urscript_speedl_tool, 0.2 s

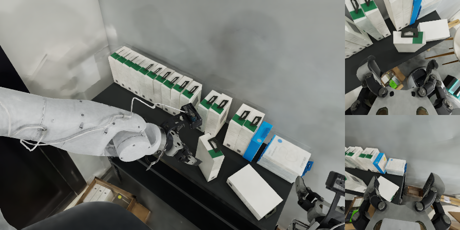R 380 564 215, 43 29 86, 89 1 -45, 120. L 52 629 375, 65 70 31, 43 0 -90, 120. Camera 812, 0 78 62, 100 0 0

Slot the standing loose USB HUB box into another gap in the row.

speedl(in_tool([0.000, 0.000, 0.000, 0.00, 0.00, 0.00]), a=5) # right
rq_move(0) # right
speedl(in_tool([0.022, 0.035, 0.009, -0.04, 0.00, 0.04]), a=5) # left
rq_move(0) # left
